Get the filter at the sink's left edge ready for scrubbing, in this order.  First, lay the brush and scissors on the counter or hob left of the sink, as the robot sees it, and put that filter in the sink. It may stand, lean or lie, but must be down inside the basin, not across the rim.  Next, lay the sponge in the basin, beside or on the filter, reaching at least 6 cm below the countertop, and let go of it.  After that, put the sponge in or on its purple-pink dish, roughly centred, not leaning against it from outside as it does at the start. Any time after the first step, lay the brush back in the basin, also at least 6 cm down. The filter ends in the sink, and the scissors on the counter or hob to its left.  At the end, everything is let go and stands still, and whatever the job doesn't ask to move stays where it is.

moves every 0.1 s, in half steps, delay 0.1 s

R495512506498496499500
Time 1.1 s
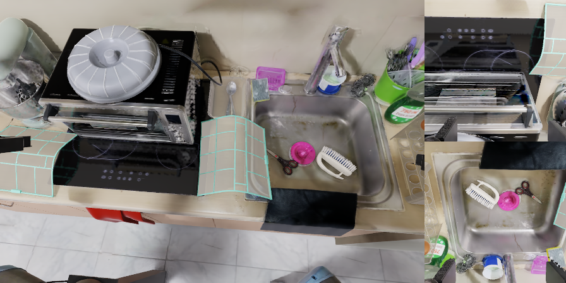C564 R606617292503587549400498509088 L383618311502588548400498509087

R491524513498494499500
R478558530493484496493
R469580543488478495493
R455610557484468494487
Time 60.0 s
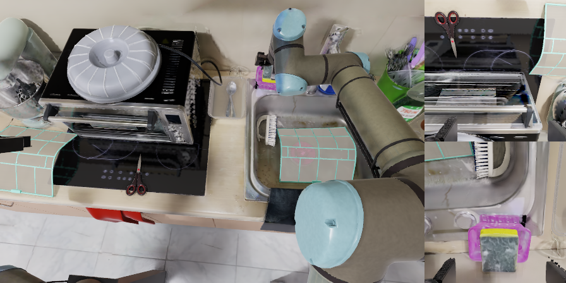C564 R551677406510592539402503518088 L383618311502588548400498509087

R498496499
R498496499
hold
hold
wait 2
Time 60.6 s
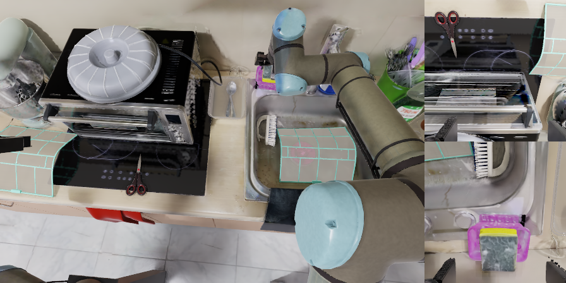C564 R551676405510592539402503518088 L383618311502588548400498509087

hold
hold
hold
hold
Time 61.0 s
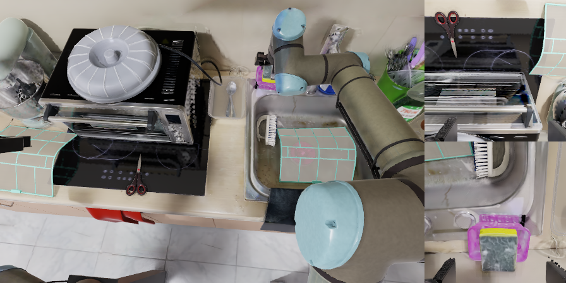C564 R551676405510592539402503518088 L383618311502588548400498509087

hold
hold
hold
hold
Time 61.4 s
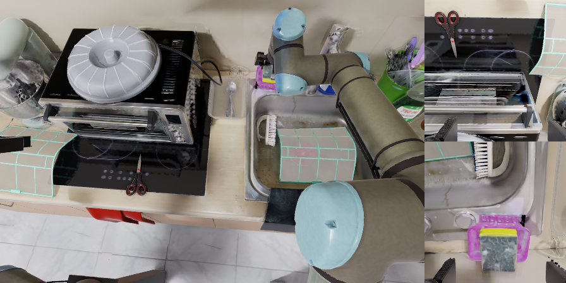C564 R551676405510592539402503518088 L383618311502588548400498509087

hold
hold
hold
hold
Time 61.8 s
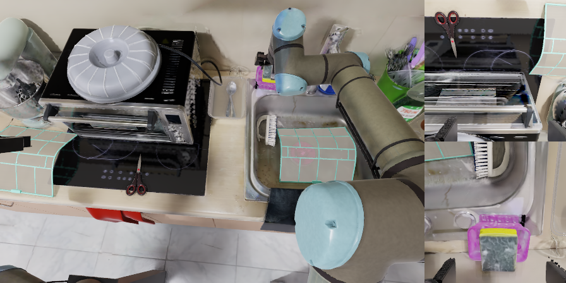C564 R551676405510592539402503518088 L383618311502588548400498509087

done
